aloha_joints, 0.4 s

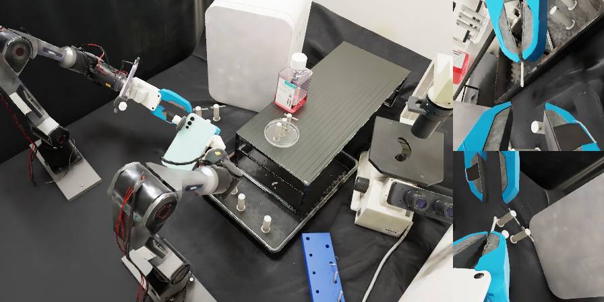R joints 3 83 -31 -84 -51 136, 328 -31 135, 49 78 -39, 73 -11 68, 2. L joints 14 86 -31 94 -63 151, 327 51 134, 42 -82 -39, -61 7 -79, 30. Camera -108 -562 904, 44 44 -79, 71 -71 0
[0.244, 1.501, -0.541, 1.643, -1.093, 2.642, 0.22, 0.052, 1.442, -0.536, -1.457, -0.890, 2.378, 0.02]

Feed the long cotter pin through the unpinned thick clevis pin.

[0.253, 1.526, -0.554, 1.658, -1.134, 2.663, 0.22, 0.071, 1.535, -0.569, -1.439, -0.930, 2.352, 0.00]
